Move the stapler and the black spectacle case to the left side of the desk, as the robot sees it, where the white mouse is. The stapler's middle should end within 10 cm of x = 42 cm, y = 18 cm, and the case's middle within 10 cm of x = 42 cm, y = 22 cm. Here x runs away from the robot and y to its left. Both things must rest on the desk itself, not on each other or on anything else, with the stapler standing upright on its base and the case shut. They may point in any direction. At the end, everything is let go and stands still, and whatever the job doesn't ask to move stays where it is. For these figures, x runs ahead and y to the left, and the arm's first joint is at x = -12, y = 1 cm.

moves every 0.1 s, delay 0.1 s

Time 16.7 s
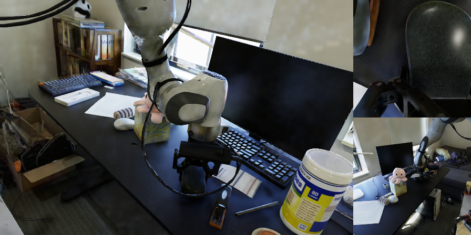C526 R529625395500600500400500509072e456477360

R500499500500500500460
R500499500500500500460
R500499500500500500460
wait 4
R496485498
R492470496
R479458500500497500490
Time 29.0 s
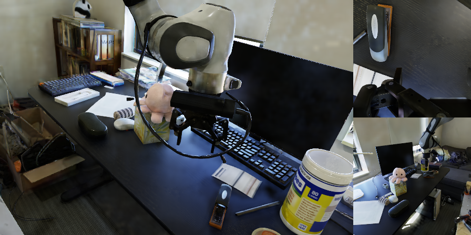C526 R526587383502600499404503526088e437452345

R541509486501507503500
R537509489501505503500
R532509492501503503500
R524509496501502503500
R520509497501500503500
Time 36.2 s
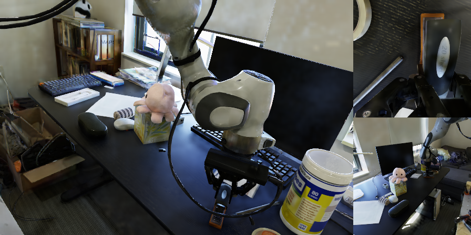C526 R548616373500600500407500537032e460474352

R464453512
R452462517499502501490
R446473519498504502490
R449484515497506502490
R451491511497506501490
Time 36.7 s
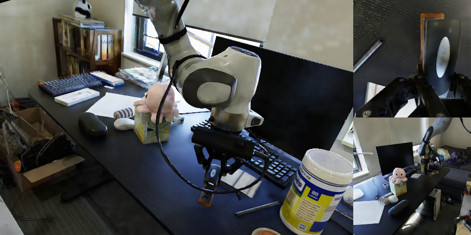C526 R538606381500600502407499537032e452466352

R454494509497507500490
R456494508497507499490
R455492510498507498490
R455491511498507498490
R456490511498507498490
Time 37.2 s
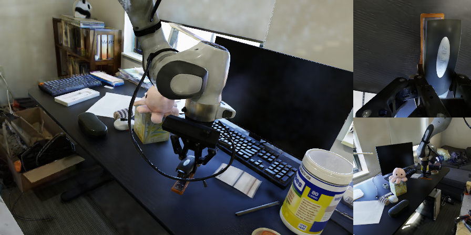C526 R521606389498600502409498542032e444461354

R456490512498508498490
R456490512498508498490
R457491512498507498490
R457491512498507498490
R457491512498507498490
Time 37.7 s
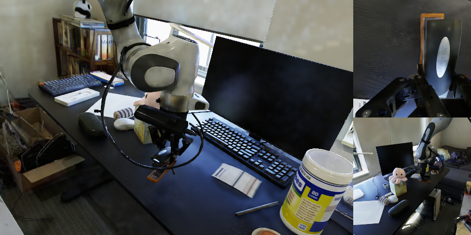C526 R505606397498600501413498549032e437457355

R458491512499507498490
R459491514499507498490
R459491515499507498490
R460491515499507499490
R460492518499507499490
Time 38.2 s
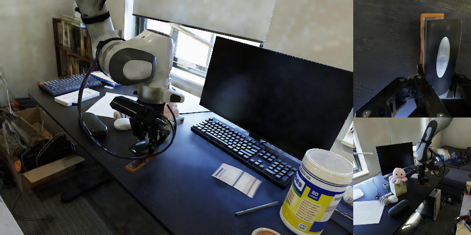C526 R489606404499600501416498554032e430454356

R461492520499507498490
R462493521499507498490
R463493525500507498490
R465493527500507498490
R468493528500507498490
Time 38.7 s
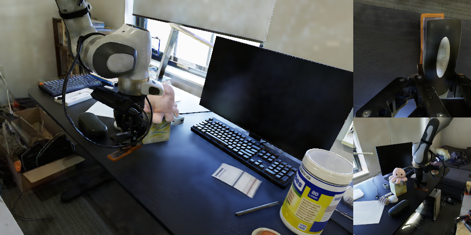C526 R474605414499600500420499559032e423453358

R472494532500505498490
R477494538499504499490
R482494541499503499490
R488505541
R492516538498502499490
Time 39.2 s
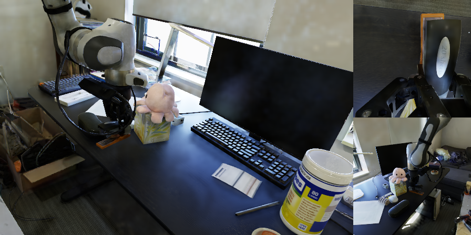C526 R463604427499600502422498562032e419454361

R496524533497502499490
R499526527497502499490
R502526520497502499490
R504524515498502499490
R505521511498502499490
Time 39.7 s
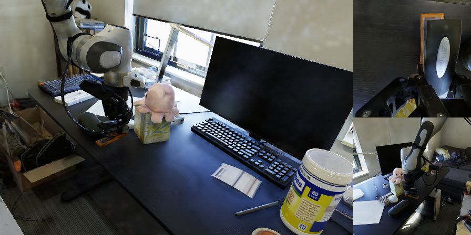C526 R460610436499600501421499562032e420459368

R505518509
R504515508500503499490
R504512508500503499490
R502509505500503500490
R500506502500503500490
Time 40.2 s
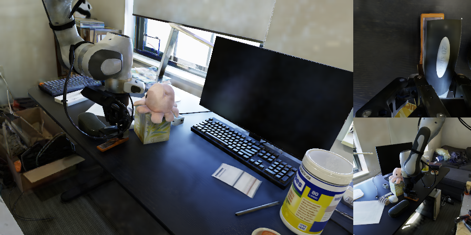C526 R460615437500600500421500562032e421463372

R500504500500503500490
R500502500500503500490
R500502500500503500490
R500502500500503500490
R500502500500503500490
R500502500500503500490
hold
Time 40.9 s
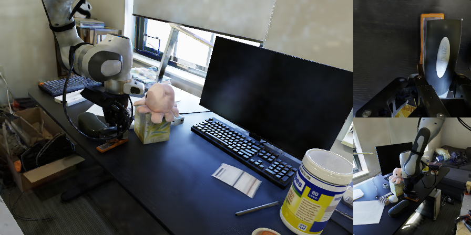C526 R460616437500600500422500562032e421463373

hold
hold
hold
hold
R501499500500499499521
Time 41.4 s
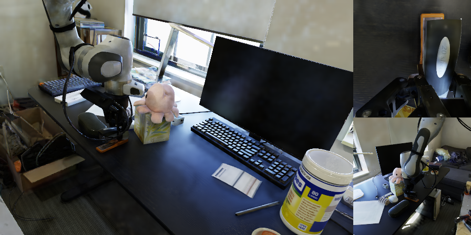C526 R460616436499600500423500564032e421463373

R501499500500499499521
R501499500500500500521
R500500499500500500514
R500500499500500500505
hold
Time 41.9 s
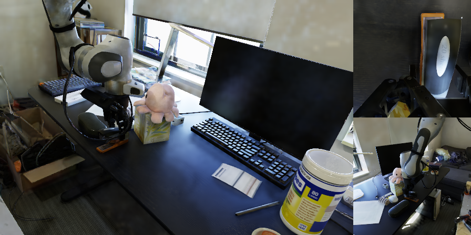C526 R460616437500600500423500564053e421463373

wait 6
R498488496
R496476492
R496457492
R496441492
R497430492
R496425491
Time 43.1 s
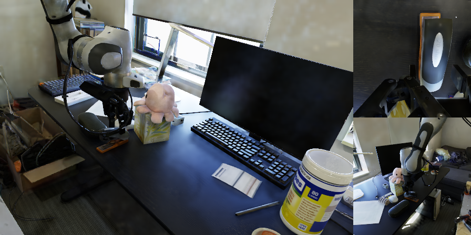C526 R461608437501600501423500563053e420458368

R497434495
R497446498
R496466498
R496483497
R497494497
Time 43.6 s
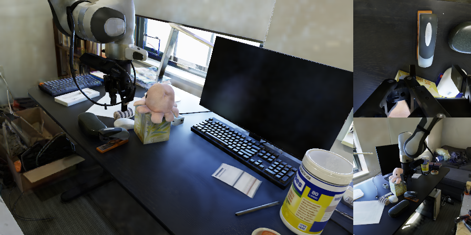C526 R461587437501600502423499563053e416450355

R497498496
R497498497
R498498498
R499498500
R500497501
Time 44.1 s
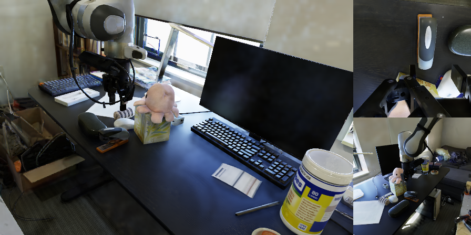C526 R460587436500600500423500564053e415449355

R501497501
R501497502
R501498502
hold
hold
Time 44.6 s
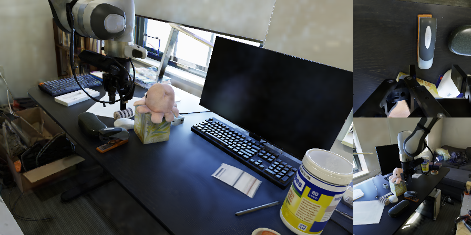C526 R460586436500600500423500564053e415449354

hold
hold
hold
hold
hold
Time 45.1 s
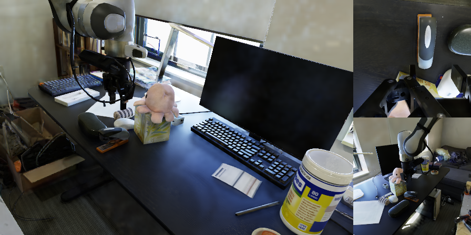C526 R460586437500600500423500564053e415449354

hold
hold
hold
hold
hold
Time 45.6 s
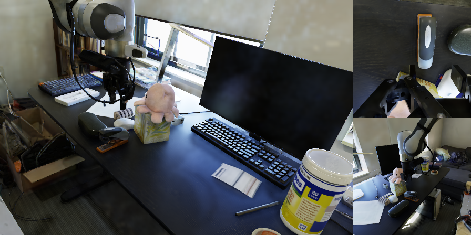C526 R460586437500600500423500564053e415449354

hold
hold
hold
hold
hold
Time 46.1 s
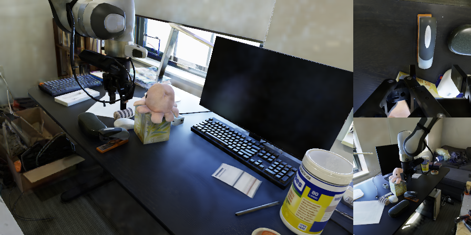C526 R460586437500600500423500564053e415449354

done
